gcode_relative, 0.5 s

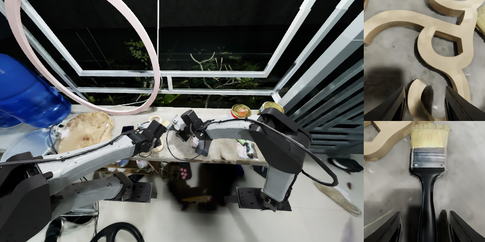R 312 82 26, 36 55 -75, 85 -53 1, 52. L 238 231 49, 48 21 -85, 41 -91 1, 45. Camera -25 34 619, 57 5 -82, 5 -100 -3

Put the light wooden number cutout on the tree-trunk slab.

T1 G91 G1 X-0.1 Y0.4 Z-6.6 A0.0 B0.0 C0.0 S52.4
T2 G91 G1 X0.0 Y0.0 Z0.0 A0.0 B0.0 C0.0 S46.2
